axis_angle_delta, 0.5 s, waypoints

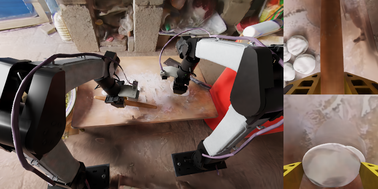R 337 -219 58, 3 -1 -100, 94 -34 3, 68. L 277 48 48, -14 -38 -91, -96 28 3, 23. Camera 3 40 587, 49 -12 -86, -14 -99 6

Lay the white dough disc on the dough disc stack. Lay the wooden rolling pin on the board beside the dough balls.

right position: 1.9 -3.9 -3.1; rotation: 0.03 0.49 0.87 4.1; gripper: 6.7
left position: -0.2 -6.8 -0.6; rotation: -0.04 -0.04 1.00 17.9; gripper: 1.3
